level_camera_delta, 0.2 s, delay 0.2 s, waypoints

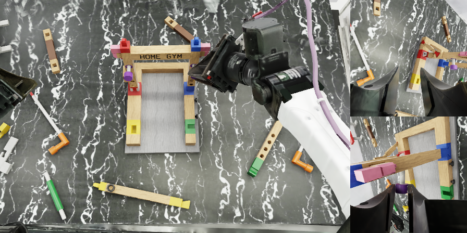R 62 614 330, -51 65 57, 69 70 -18, 18. L -295 565 270, 13 57 81, 75 -59 30, 29. Camera 803, 2 94 34, 100 -2 0

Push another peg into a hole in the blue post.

R500500501502500500511 L479498536499501510546
